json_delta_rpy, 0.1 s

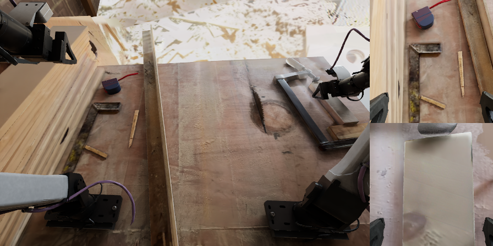R 471 -560 24, 45 9 -89, 16 -99 -1, 89. L 282 347 318, 52 1 -85, 0 -100 -1, 89. Camera -83 3 562, 59 4 -81, 4 -100 -2

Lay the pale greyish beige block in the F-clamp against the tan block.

{"right": {"position": {"x": -13.0, "y": -0.2, "z": 20.0}, "rotation": {"roll": 0.0, "pitch": 0.0, "yaw": 0.2}, "grip": 1.00}}
